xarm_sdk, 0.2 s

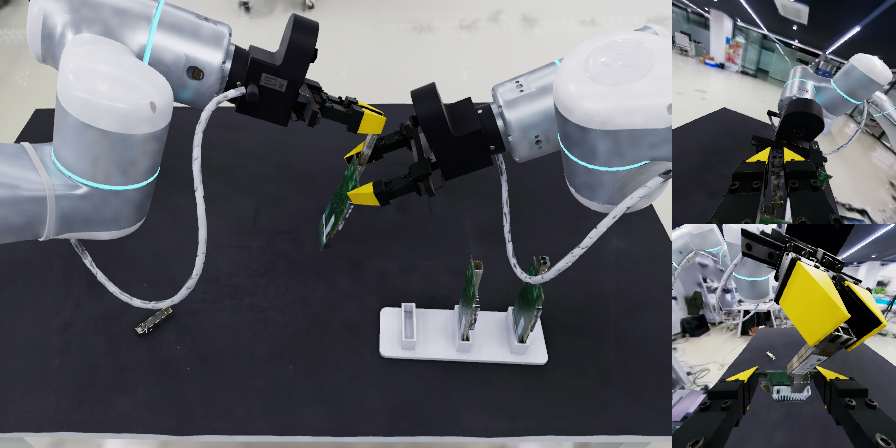R 634 -22 206, -1 92 -38, 100 0 -1, 63. L 658 -40 275, 0 -91 -41, -95 -12 29, 13. Camera 110 12 696, 67 0 -74, -4 -100 -3
right.set_servo_cartesian([633.5, -21.7, 205.5, -178.3, -67.5, 88.8])
right.set_gripper_position(631)
left.set_servo_cartesian([657.8, -39.7, 275.4, 144.3, -60.0, -50.7])
left.set_gripper_position(128)

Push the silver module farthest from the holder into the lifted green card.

right.set_servo_cartesian([633.7, -21.6, 205.3, -178.4, -67.5, 88.8])
right.set_gripper_position(463)
left.set_servo_cartesian([659.8, -42.7, 274.1, 148.8, -57.3, -55.5])
left.set_gripper_position(0)
